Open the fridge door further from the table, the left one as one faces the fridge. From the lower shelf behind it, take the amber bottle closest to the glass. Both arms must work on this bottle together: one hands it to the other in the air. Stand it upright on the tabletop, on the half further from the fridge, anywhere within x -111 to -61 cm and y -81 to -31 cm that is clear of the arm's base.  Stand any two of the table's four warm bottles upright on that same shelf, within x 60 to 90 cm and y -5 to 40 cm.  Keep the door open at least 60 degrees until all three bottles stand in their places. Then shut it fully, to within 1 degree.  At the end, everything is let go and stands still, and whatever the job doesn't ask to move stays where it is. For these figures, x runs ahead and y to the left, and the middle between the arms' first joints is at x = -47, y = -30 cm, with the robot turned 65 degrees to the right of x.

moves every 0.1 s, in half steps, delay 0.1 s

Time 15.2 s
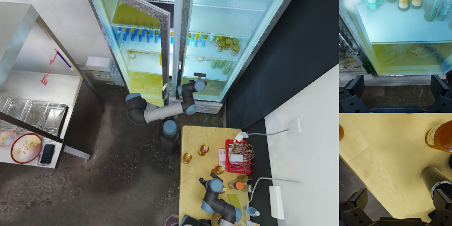C568 R567866254498600497576500435085 L558831457506578562600500491085

L460478553532442502500
L438484550530442505500
L423486548531442508500
L404490547528442512500
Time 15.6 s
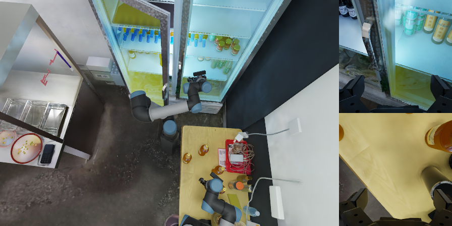C568 R567866254498600497576500435085 L548827468475562574595501532085

L394492545530442513500
L379494545528444516500
L375496544527446518500
L374496546521450519500
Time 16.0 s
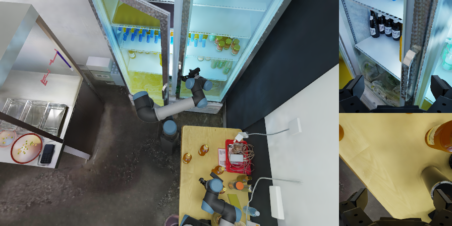C568 R567866254498600497576500435085 L529825475447547570580500560085

L377498546518452519500
L383498543515458517500
L391500541513462516500
L401498538510470514500
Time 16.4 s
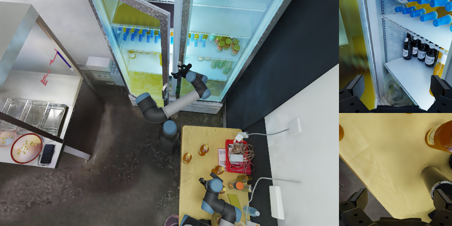C568 R567866254498600497576500435085 L507825483423532556559500581085

L408498535508472513500
L413498531507476512500
L416500529505478511500
L423500526503482509500
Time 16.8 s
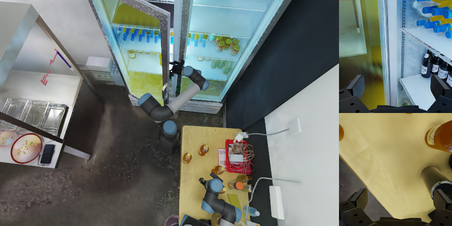C568 R567866254498600497576500435085 L490824489413523543544500590085

L427500524503484509500
L431500521503484509500
L432500520503486509500
L436500518503486507500
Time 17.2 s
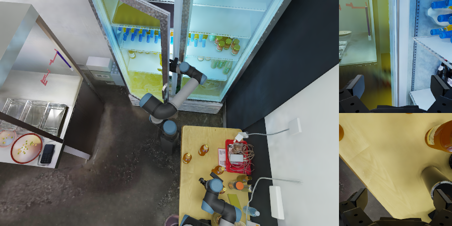C568 R567866254498600497576500435085 L477824493407517534534500594085

L440500515503488507500
L443498513501488506500
L446500512501490506500
L446500512501490506500
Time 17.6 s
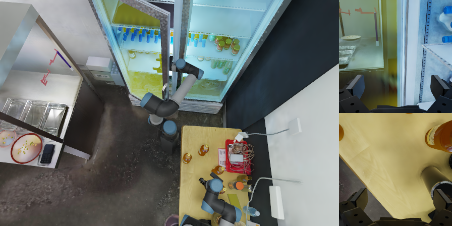C568 R567866254498600497576500435085 L466824496404513527527500596085

L446500512501492506500
L453500510501492506500
L458500509499492504500
L471502507501494503500
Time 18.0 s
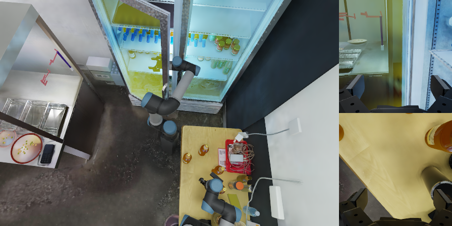C568 R567866254498600497576500435085 L456824498403509521521500598085

L480500506
L492502502
L497502501
hold
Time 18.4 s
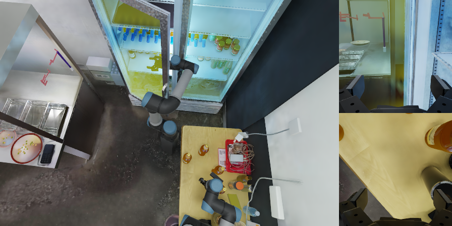C568 R567866254498600497576500435085 L453824499402508519520500598085

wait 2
L498500499
L498500496
L496502492498498499500
L495502489499496497500
L493502488
L492500487501496496500
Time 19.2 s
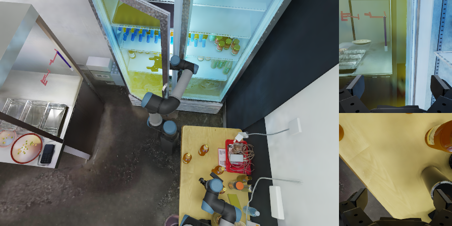C568 R567866254498600497576500435085 L453824497402510518518500598085

L492500487
L492500487499496494500
L492502487
L493502486499496494500
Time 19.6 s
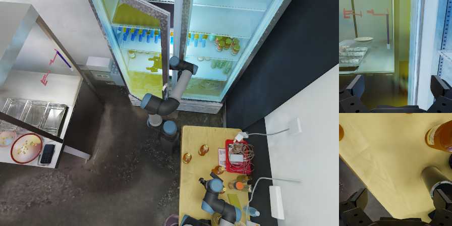C568 R567866254498600497576500435085 L451824496402512517517500599085

L493502486
L491500485499496494500
L488502482499496494500
L485502478498494492500
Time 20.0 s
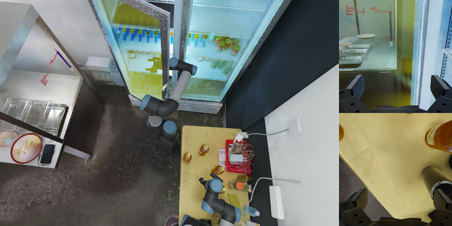C568 R567866254498600497576500435085 L450824494402515515515500599085

L483504475498494492500
L483502472498494489500
L479504470499492487500
L479504467498490484500
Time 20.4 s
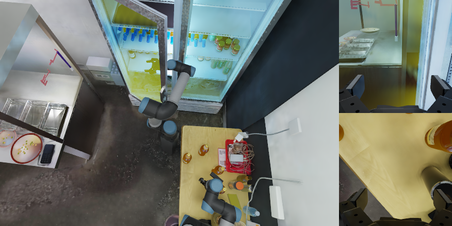C568 R567866254498600497576500435085 L448825490403520511512500599085

L474506464498490484500
L472506462499490483500
L469506460498490482500
L467506459499490480500
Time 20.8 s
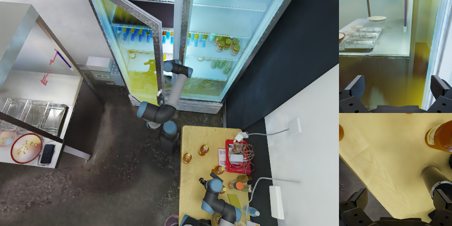C568 R567866254498600497576500435085 L443825484405530505506500600085

L465508455498492477500
L462508456499494476500
L462508456499496476500
L461508457499496476500
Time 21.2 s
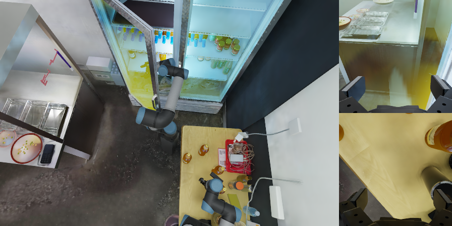C568 R567866254498600497576500435085 L437827476410543501501500600085

L461508457499498476500
L460508459499500476500
L460506462500502478500
L459506464499502480500
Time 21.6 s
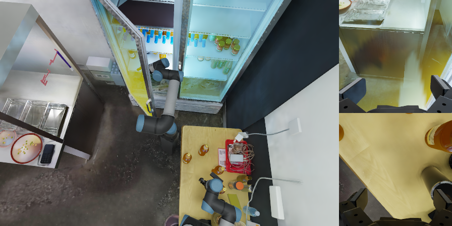C568 R567866254498600497576500435085 L430828469418557500500500600085

L458506465499504483500
L457506464498504484500
L457504467500506488500
L458504470499504490500
